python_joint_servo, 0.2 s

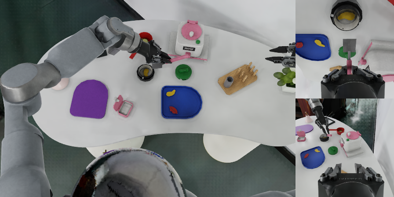R joints 12 21 -56 59 51 -4 -72, 563 -424 242, 37 68 -64, 88 -48 0, 35. L joints -3 -67 63 -52 131 -7 -50, 607 -83 100, 3 -75 -66, 100 4 0, 14. Camera 2 -20 1143, 39 2 -92, 4 -100 0
right.servo_j([0.204, 0.364, -0.972, 1.033, 0.891, -0.063, -1.257])
right.gripper.move(0.035)
left.servo_j([-0.054, -1.174, 1.093, -0.907, 2.278, -0.126, -0.875])
left.gripper.move(0.014)

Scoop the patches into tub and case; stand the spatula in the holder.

right.gripper.move(0.036)
left.servo_j([-0.063, -1.182, 1.098, -0.972, 2.281, -0.179, -0.836])
left.gripper.move(0.000)
